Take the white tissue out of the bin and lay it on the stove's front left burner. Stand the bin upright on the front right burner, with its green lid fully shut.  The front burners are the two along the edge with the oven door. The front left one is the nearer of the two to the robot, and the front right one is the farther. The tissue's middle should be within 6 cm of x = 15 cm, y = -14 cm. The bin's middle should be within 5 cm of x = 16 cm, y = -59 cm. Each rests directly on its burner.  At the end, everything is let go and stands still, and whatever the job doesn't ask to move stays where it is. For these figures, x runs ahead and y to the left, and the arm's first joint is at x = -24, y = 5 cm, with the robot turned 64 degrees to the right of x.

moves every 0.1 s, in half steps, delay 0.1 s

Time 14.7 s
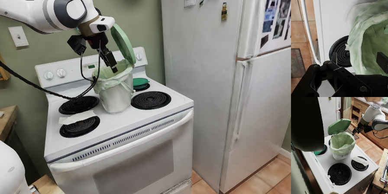C525 R463545424516594531449481584075e400475297

R507510521
R507512521
R506512517
R506512513
R505506507
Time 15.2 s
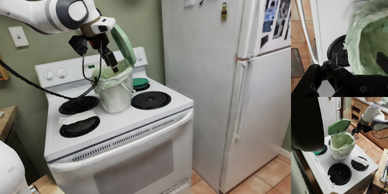C525 R464546427516593533449479584075e400475298

hold
hold
R498496498
R498498498
hold
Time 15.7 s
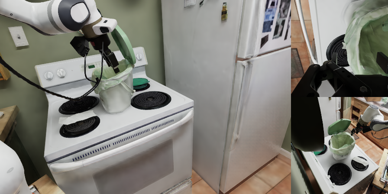C525 R464546428516593533449479583075e401474300

R500500496
R500500496
R500500496
R498500496
R498500496
R500518502
R503538510
R506560517
R509578523
R511580525
R511576525
R511564521
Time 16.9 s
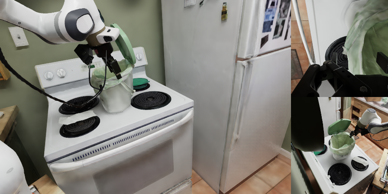C525 R465556431515593533449479583075e403474304

R510556517
R505538511500502500460
R503524506500502498460
R500514504500502498460
R500508502502502498460
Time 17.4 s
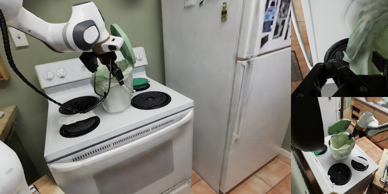C525 R466563433515593532449479583051e406474308

R500506502502502498460
R502508500500502498460
R500508498500502498469
R500508498500502498475
R500508498500502500475
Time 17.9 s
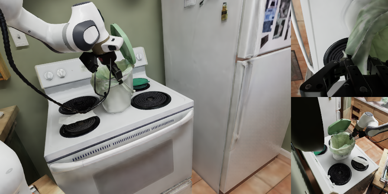C525 R466562433515593533449479583025e406474309

R500508498500502500475
R500508498
R500508498
R498508496
R498508496
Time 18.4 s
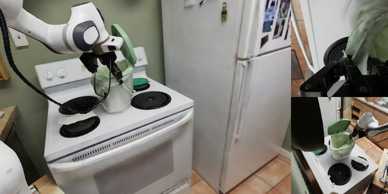C525 R467562434516593533449479584025e406474308

R498492496
R498476496
R498466496
R498454496
R498454496
R498454496
R498454498
R498456500
R500458502
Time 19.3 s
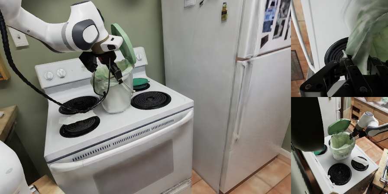C525 R466561433516593532450480584025e405474308

R500468504
R502482504
R502496502
R502504502
R502506500
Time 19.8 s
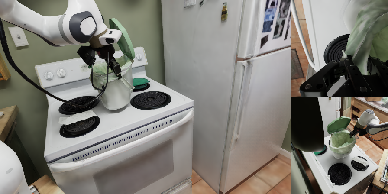C525 R466556433516593533450479584025e405474306

R502506502
R500506502
R498506502
R498506502
R498504502
R498502502
hold
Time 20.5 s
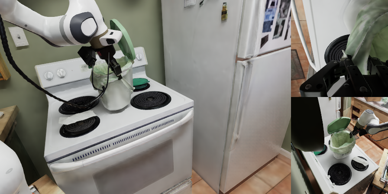C525 R467557433516593532450480584025e405474307

hold
hold
R527498509
R556498513
R597496520
R631494530504500498490
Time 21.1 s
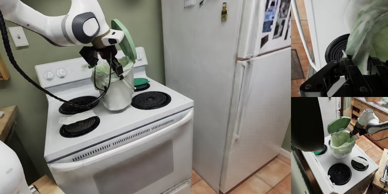C525 R471557433515593532449479584025e407474309

R650494538
R656496543
R657496545
R655496547504500500490
R649496548
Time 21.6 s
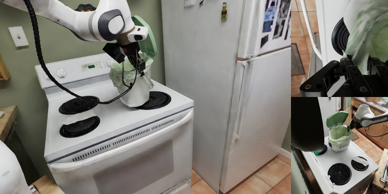C525 R499556436517593534450478584025e417475320

R645498545
R612510539
R580524530500498500490
R543530523
R518528516
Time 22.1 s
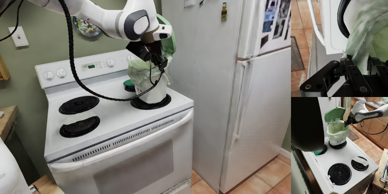C525 R519558441517592535449478583025e427478330

R508522513
R505516511
R503512510
R503512508
R503512508
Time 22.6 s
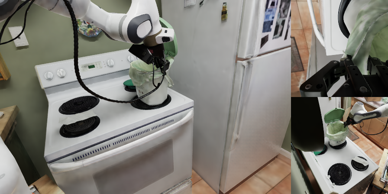C525 R519560441517592535449477583025e429479332

R503512508
R503512506500500500540
R503512506500500500540
R503512506500500500540
R500514502498500502532
R500516498496500502522
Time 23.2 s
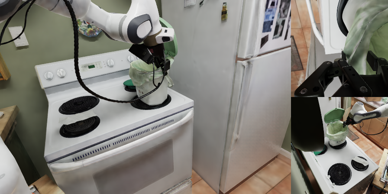C525 R520560443517591536449477583053e429479332

R500512498498500502513
R500506496
hold
R498498498
R498498498
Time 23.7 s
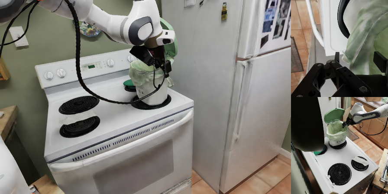C525 R520561443517592536449477583066e430480333

R498498498
R498498496
R498498496
R498498496
R498498496
R498498496
R498498496
R496500497
R496500497
R496500497
R496500497
R498498498
R498500498
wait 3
R495476491
R490452481
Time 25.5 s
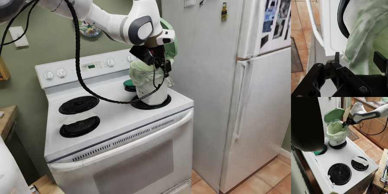C525 R519560442516592536449477583066e428479331

R486404469499492494520
R483368460499484488520
R490356471497462472518
R498362482495444458508
R505380495494432448500
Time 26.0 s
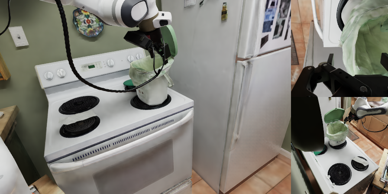C525 R517539438519590539434482573086e423476325

R510394503491426445500
R515400510491424443500
R518400516493424440500
R521398522495422440500
R521396526497422440500
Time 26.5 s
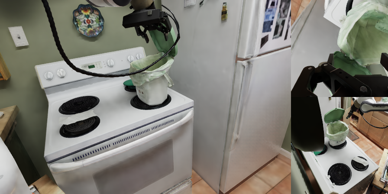C525 R517516439528583548405516527086e419475319

R527400537499422442500
R534406544501422441500
R542422559501424443500
R549436572499428446500
R554458574501444456500
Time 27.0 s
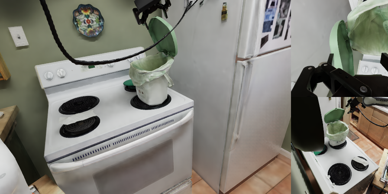C525 R518501443527575561412545483086e419475319

R553476572500458466500
R543490557499476478500
R533496540500488486500
R524498529501494492500
R519498520
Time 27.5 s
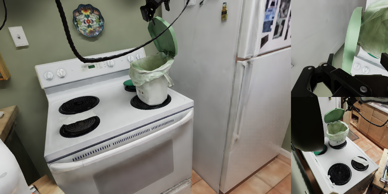C525 R523498450525572565424556467086e424476324

R518498516
R518500514
R516500514
R512502513
R509500509
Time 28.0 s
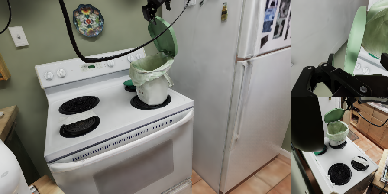C525 R524498452525571565425557467086e425477325

R504498503
R502496500
hold
hold
hold
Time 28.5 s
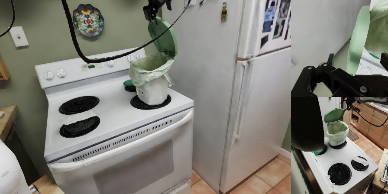C525 R525498453526571566425558467086e426477327

hold
R498502498
R498502498
R498502498
R498502498
R498502498
R504520516
R512538533
R520550544
R525558551
R521542540500500500482
R514520529500498500482
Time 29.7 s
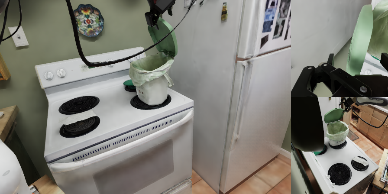C525 R527506458526571565425557467083e428478330

R508502517500498498485
R505492511500498498495
R505490509
R505494509
R505498507
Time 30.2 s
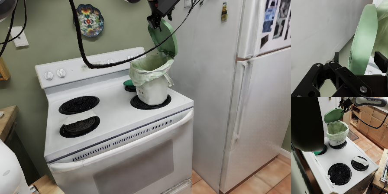C525 R528506460526571566425558467068e429479332

R505502505
R504504501
R504504498
R501502496
R475504481500500498500
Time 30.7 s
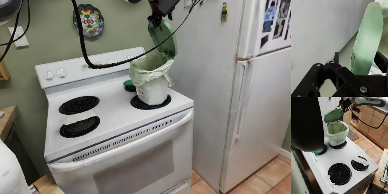C525 R529506461526571566425558467068e429479332

R452508470501500496500
R424528453501500494500
R402546438503502492500
R393572433503502490513
R393592431503502490513
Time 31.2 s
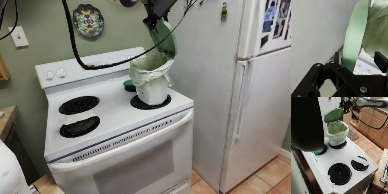C525 R520510458527569567427560468070e424477327

R401612434503502492510
R413622436503502492500
R428618442503502492500
R439610449505502491500
R452594456505502493500
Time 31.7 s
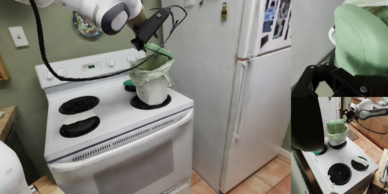C525 R507530453530568567430563467081e417475319

R461582461505502493500
R472568465505502493500
R478558468505502493500
R479540462503502496500
R480526456
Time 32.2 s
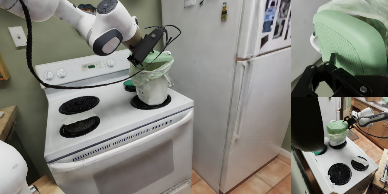C525 R503544450531566568432566468081e417474319

R482514454
R480504450
R477500448
R475498449
R474492449502502500506
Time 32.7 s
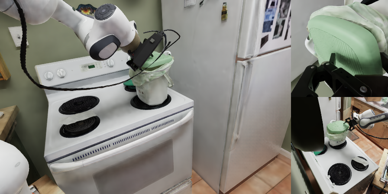C525 R501546446532566568432566468081e415474316

R474484449500502500506
R468458437489504505505
R461436426479504511500
R460432422477504513500
R465430428479504513500
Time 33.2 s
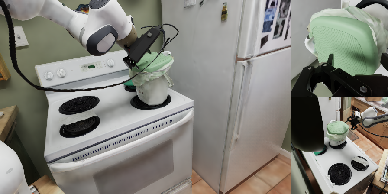C525 R498539439529572563431561462086e410474310

R474454449487506510500
R484478468493506507500
R490498481497506504500
R492508487496504502500
R494506487
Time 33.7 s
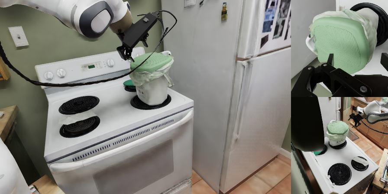C525 R495533434527576559429557459086e405474305

R495504489
R495504489
R495502491
R495500491
R495500491
